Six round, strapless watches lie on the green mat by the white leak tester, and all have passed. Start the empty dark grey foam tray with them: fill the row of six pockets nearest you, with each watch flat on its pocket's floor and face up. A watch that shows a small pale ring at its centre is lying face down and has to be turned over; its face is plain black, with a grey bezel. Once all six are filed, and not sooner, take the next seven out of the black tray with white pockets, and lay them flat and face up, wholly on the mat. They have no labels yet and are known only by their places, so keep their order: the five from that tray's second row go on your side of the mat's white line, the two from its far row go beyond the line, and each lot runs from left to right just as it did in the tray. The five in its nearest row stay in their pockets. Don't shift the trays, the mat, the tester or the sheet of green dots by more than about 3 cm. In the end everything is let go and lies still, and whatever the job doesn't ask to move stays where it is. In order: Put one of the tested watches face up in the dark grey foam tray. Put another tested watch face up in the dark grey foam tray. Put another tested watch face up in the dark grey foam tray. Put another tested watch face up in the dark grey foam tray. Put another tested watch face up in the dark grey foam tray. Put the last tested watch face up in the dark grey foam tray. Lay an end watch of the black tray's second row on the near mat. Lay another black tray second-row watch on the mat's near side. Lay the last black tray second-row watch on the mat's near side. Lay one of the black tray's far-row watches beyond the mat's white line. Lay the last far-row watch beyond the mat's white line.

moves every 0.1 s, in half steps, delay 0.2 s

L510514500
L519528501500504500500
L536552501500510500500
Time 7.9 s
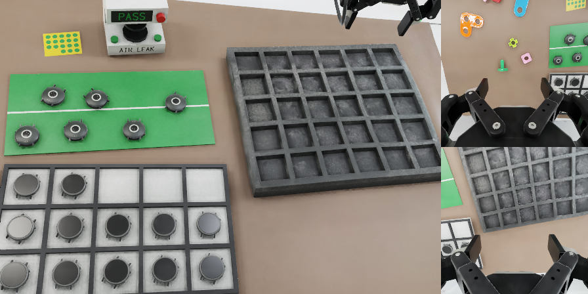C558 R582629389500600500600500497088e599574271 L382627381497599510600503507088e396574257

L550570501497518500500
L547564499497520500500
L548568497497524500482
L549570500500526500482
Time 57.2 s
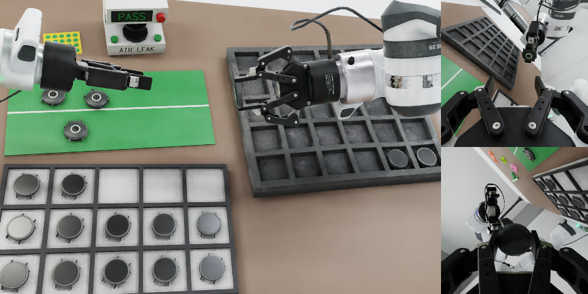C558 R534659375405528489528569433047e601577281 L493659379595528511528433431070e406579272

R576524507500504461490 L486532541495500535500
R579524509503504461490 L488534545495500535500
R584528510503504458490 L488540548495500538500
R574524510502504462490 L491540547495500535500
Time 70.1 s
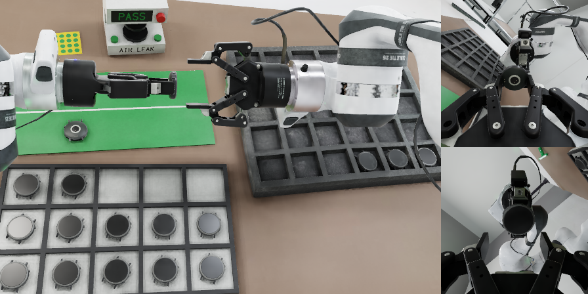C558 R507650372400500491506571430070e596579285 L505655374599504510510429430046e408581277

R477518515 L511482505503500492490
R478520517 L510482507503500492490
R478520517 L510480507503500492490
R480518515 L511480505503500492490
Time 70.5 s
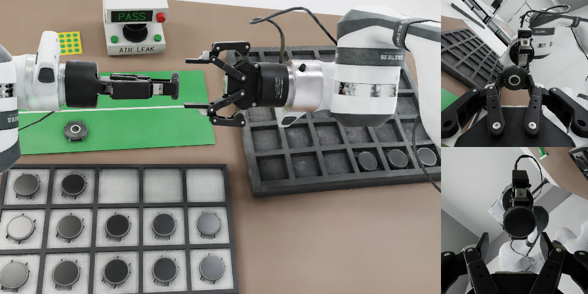C558 R507651373400500491506571430070e595579286 L505655374599504510510429430046e408581277

R485514511 L509484504502500494490
R493506507 L506490502
L503494502
R504494498 L500498500
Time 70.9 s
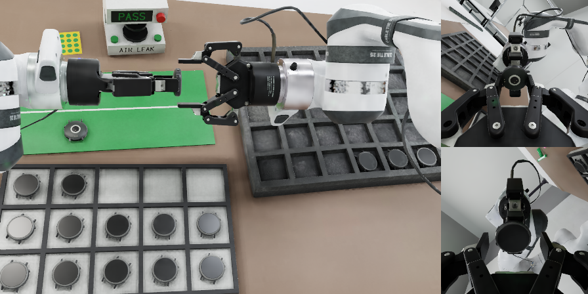C558 R504654375401500489507571430070e594580289 L507653374599501510508430429046e408581277

R505492496
R505494493
R505494493
R505494493
R505494493
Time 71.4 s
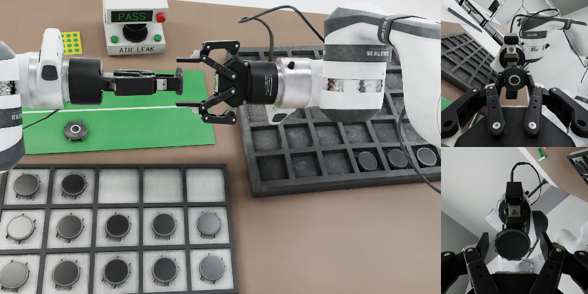C558 R504654375401500489507571430070e594581290 L507653375599500510507430429046e409581278

R505494493
R505496493
R505498493
R505502493
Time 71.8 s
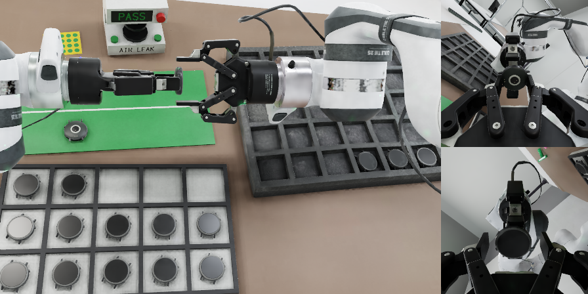C558 R504653375401500489507571430070e594581290 L507653375599500510507430429046e409581278

R505504493
R505504496
R504502498
hold
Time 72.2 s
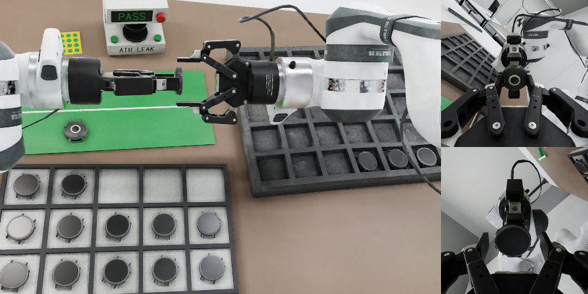C558 R504653374401500490507571430070e594580289 L507653375599500510507430429046e409581278

hold
hold
hold
R500500500500500500460
R500500500500500500460
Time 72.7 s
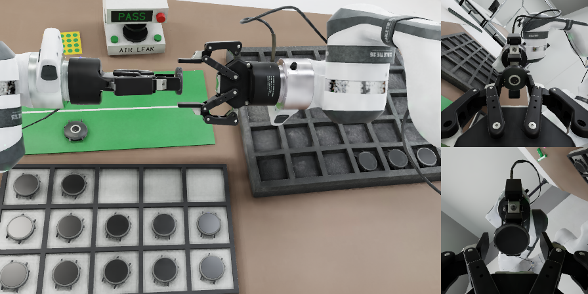C558 R504653374401500490507571430070e594580289 L507653375599500510507430429046e409581278

R500500500500500500460
R500500500500500500460
R497502498501498498460
R497502498501498498460
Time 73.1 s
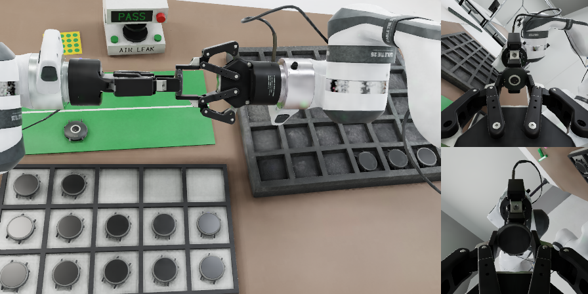C558 R505653375400500490507571430047e594580289 L507653374599500510507430429046e409581278

R497502498501498498460 L499498502500498500525
R497502498 L497498500500498500525
R513502499 L481498499500498500525
R529502501 L465498497500500500518
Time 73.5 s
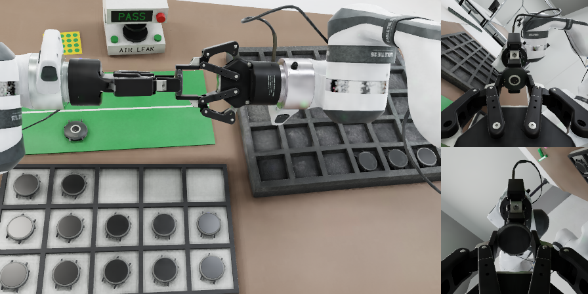C558 R505653375400500490507571430047e595580289 L507653374599500510507430429052e408581278

R558506504501500491490 L446504496499500512506
R584508505500500486490 L434510493498500523500
R574502503501500488490 L446508486498502523500
R579504499501500478490 L446514489494502533500
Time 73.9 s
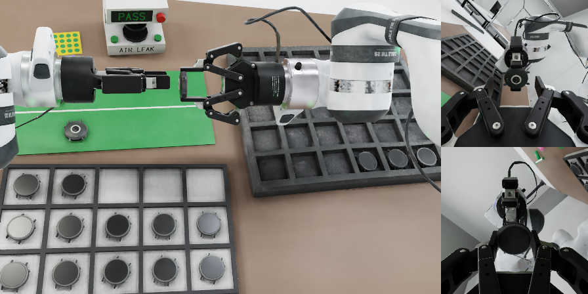C558 R510655375401505490510571430047e596580288 L501654376599502511510430429070e408581277

R579512492503498468490 L448522490492502543500
R562510492502500472490 L460520491492500539500
R567512496504502466490 L457522499492498543500
R575520494505502462490 L456530503491498547500
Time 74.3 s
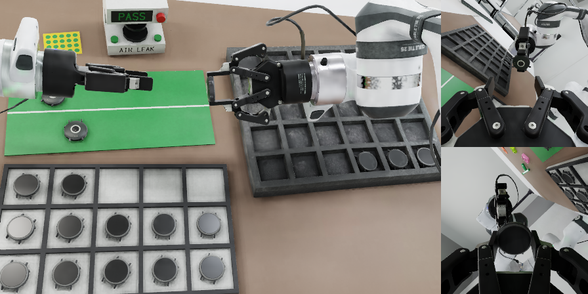C558 R521657376402518489520570431047e598578284 L494657377598517511520432430070e406579273

R562520495503502468490 L463526504492500539500
R569520495504502466490 L466526510493500541500
R578528494503502461490 L464532516492498546500
R562524495502502470490 L471526516494498540500
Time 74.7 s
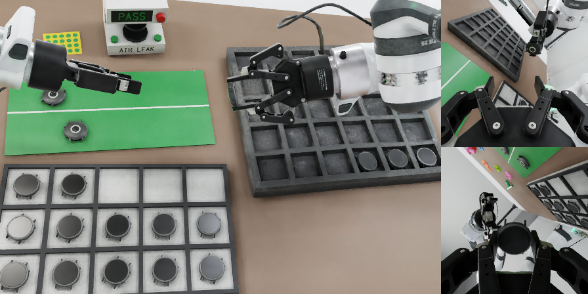C558 R531659375407535490532566433047e599576278 L489661377593536510532435431070e405578270

R569524495503502468490 L473526520496498541500
R576530493505502462490 L469532523495498545500
R562526495503502468490 L475526519495496538500
R568526494504502466490 L476528524496496541500
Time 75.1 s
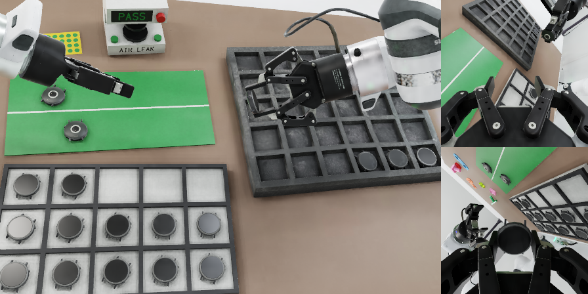C558 R541664375415553491545560434047e600575274 L484667378584554508545441433070e406578270

R576530493505500462490 L472536526495496545500
R563526493502500470490 L477528525496496537500
R568528494503502468490 L480532532497496539500
R575534494504502463490 L475544536498496545500
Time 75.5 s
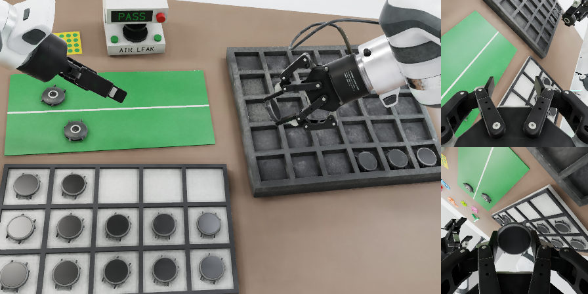C558 R551668374427568492555552435047e601574270 L479672379572569507556449434070e406578270

R562528495503502468490 L482538536498496538500
R566530493504502466490 L484540540497496539500
R573534490505500462490 L478546541496496544500
R560528491503500468490 L481538541498496538500
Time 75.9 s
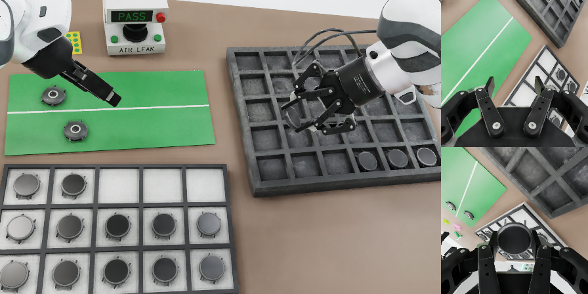C558 R561673374440579494563543436047e601573268 L476677380557582505564459435070e408579271

R563532491504500466490 L483540542500496539500
R570538491505500462490 L478544541499496543500
R555532492503502468490 L484536537499496536500
R559538490504502466490 L485538536500496539500
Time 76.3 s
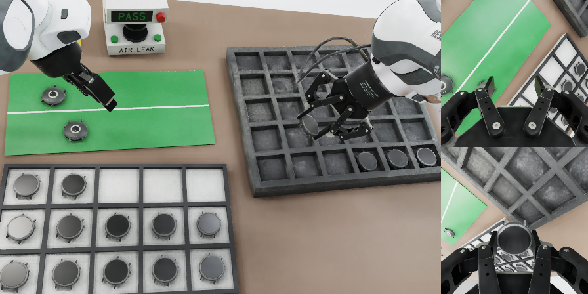C558 R571678373456590495571531437047e601573266 L471683383539592503571472435070e410580275

R567542491505500462490 L479544534497496542500
R555536492503500468490 L481534531499496536500
R557540491504500466490 L484534530499496536500
R565546492503500461490 L483534527498496538500
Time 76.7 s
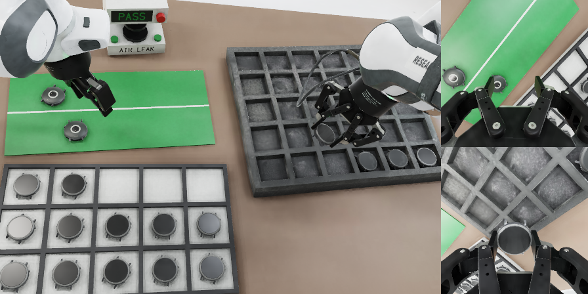C558 R580684373473596497575519437047e601573265 L468690384522598502575484436070e413583279

R552540492503500468490 L487526525498496530500
R545544492502500472490 L490526525500496524500
R539546496503500475490 L488526524502496521500
R539548496503500478490 L485526521502496518500
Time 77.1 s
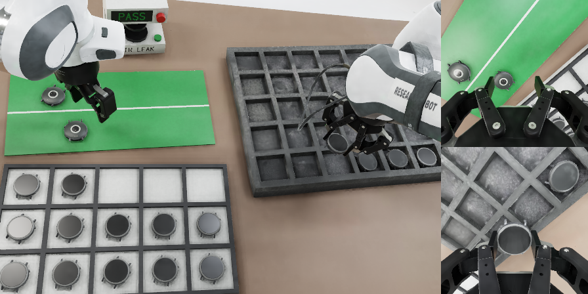C558 R588690372490599499577507437047e601573265 L466695384508600500576493436070e416585283

R528540498502500484490 L488516521502496514500
R519540501500500490490 L493506520504496512500
R513540506 L497498522503496510500
R509540509 L499496522504496508500
